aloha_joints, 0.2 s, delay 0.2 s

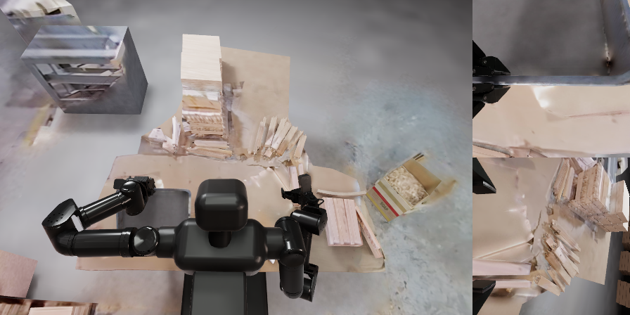R joints 27 -9 -25 -151 11 70 51, 354 -333 230, 77 22 -60, 27 -96 -1, 107. L joints 81 88 52 -138 178 -46 46, 347 375 176, 29 -1 -96, 96 -1 29, 11. Camera -198 -33 1376, 53 -2 -85, 1 -100 2
[1.410, 1.531, 0.903, -2.407, 3.103, -0.808, 0.808, 0.10, 0.465, -0.158, -0.443, -2.644, 0.196, 1.214, 0.884, 1.00]

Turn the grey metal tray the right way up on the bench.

[2.222, 1.690, 1.633, -2.211, 3.130, -0.768, 0.879, 0.00, 0.465, -0.158, -0.443, -2.644, 0.196, 1.214, 0.884, 1.00]
